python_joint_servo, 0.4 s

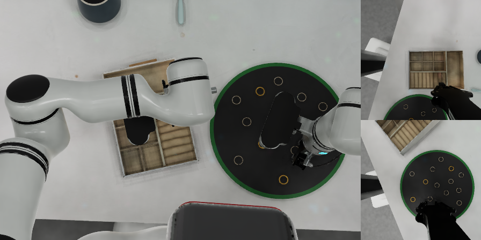R joints 56 84 13 91 67 -52 -175, 247 -176 28, 0 0 -100, 94 -34 0, 25. L joints -61 -110 -45 -80 -45 89 -3, 306 89 67, 14 4 -99, 94 32 14, 1. Camera 76 50 1067, 20 2 -98, 10 -99 0
right.servo_j([0.985, 1.462, 0.225, 1.584, 1.163, -0.916, -3.053])
right.gripper.move(0.025)
left.servo_j([-1.057, -1.928, -0.783, -1.404, -0.781, 1.555, -0.052])
left.gripper.move(0.001)

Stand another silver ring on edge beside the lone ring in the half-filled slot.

right.servo_j([0.979, 1.481, 0.219, 1.552, 1.165, -0.906, -3.065])
right.gripper.move(0.024)
left.servo_j([-1.048, -1.943, -0.768, -1.382, -0.767, 1.533, -0.047])
left.gripper.move(0.000)
